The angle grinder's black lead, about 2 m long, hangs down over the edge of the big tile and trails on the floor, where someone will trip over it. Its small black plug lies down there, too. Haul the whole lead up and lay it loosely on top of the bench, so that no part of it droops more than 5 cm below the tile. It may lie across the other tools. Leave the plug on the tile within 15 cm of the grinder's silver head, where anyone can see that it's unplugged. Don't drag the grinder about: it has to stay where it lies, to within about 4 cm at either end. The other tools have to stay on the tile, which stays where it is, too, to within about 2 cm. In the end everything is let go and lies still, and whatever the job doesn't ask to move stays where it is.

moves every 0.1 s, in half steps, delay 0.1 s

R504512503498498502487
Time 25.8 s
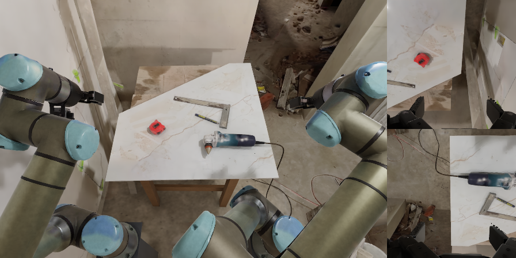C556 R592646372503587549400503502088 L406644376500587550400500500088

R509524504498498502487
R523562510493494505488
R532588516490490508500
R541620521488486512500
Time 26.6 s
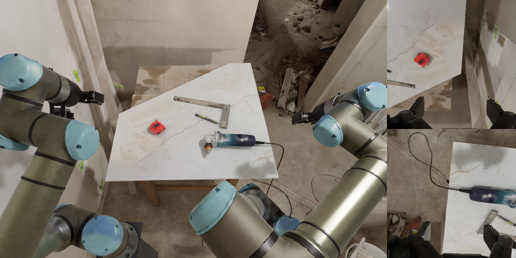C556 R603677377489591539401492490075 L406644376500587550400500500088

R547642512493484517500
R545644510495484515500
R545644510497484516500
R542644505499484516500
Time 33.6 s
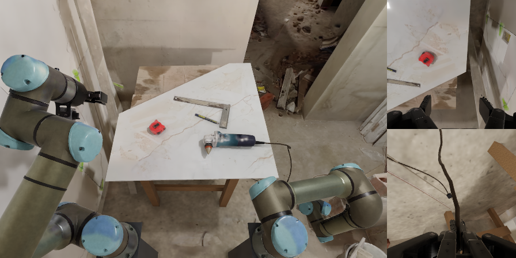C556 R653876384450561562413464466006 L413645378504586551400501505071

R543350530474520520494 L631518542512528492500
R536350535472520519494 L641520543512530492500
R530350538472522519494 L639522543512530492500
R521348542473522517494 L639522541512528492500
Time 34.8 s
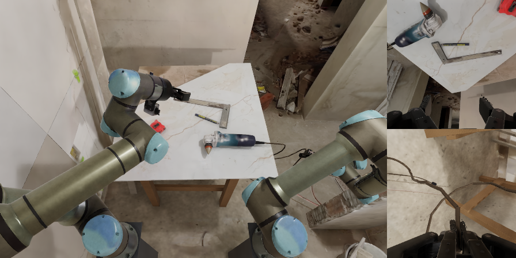C556 R658794405452573549428436527006 L488658401547569556418510557071

R455354545476524508494 L638540537511526494500
R450354542479524504494 L638544535509524494500
R448354542481526505494 L636548532510524492500
R446356541483526503494 L634550532509524494500
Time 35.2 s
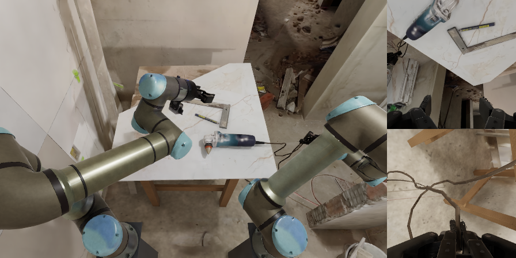C556 R650767413456578545437438547006 L513665408558563552429509570071

R444356541483526503494 L634552532509524494500
R442356539483528503494 L634554532509522494500
R440356538486528501494 L635556530509522494500
R438356538487530502494 L633558530509522494500
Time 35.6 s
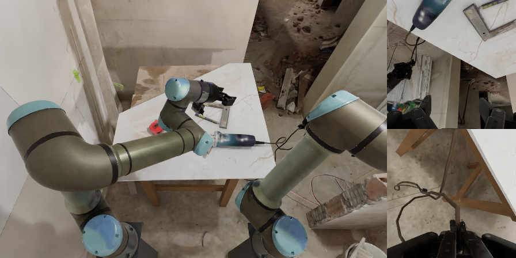C556 R639741421462582543448442563006 L538675414568557546440507580071

R437356536490528500494 L631560529509522494500
R435356533490530500494 L631562529509520494500
R435356533490530498494 L631562527509522494500
R436358531492530497494 L629562527509522495500
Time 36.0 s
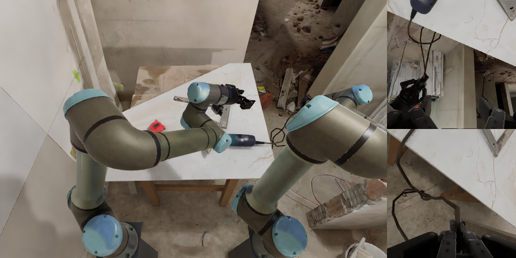C556 R628715427470585544462447576006 L562686419576551540452504587071

R436362529496528497494 L625562526507522495500
R443382522498524498494 L608554523507518495500
R452400518498522500494 L590546518505514495500
R470434511498516500494 L559532510505510497500
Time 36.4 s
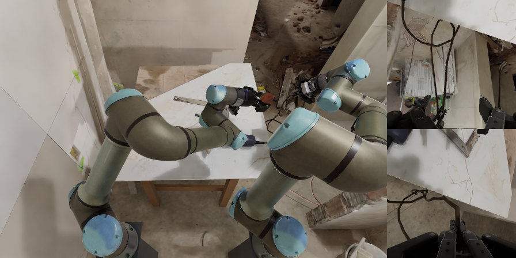C556 R617692432478586546475450583006 L584696424582547532463501593071

R478452508500510498494 L541522507502506498500
R491478503 L518510503
R496488501 L508506499
hold
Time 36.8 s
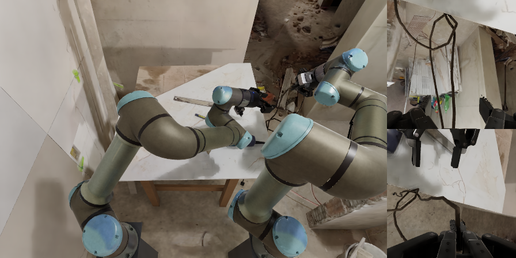C556 R613684433482587546480450584006 L590699425584545530466500594071

hold
hold
hold
hold
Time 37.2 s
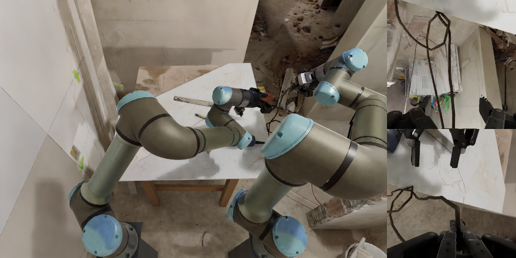C556 R613684433482587547480450584006 L590699425584545530467500594071

hold
hold
hold
hold
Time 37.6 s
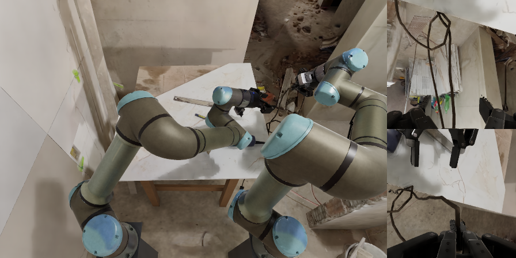C556 R613684433482587547480450584006 L590699425584545530467500594071

hold
hold
hold
hold
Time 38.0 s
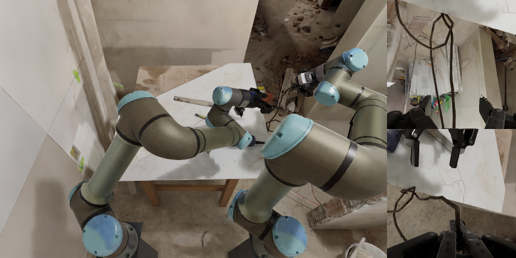C556 R613684433482587547480450584006 L590699425584545530467500594071

hold
hold
hold
hold
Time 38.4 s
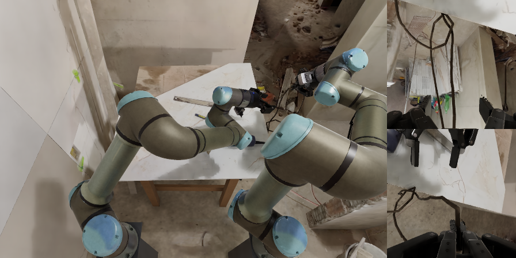C556 R613684433482587547480450584006 L590699425584545530467500594071

hold
hold
hold
hold
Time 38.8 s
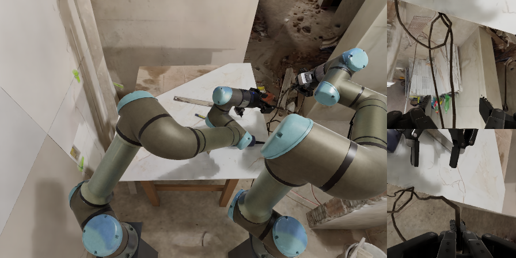C556 R613684433482587547480450584006 L590699425584545530467500594071

hold
hold
hold
hold
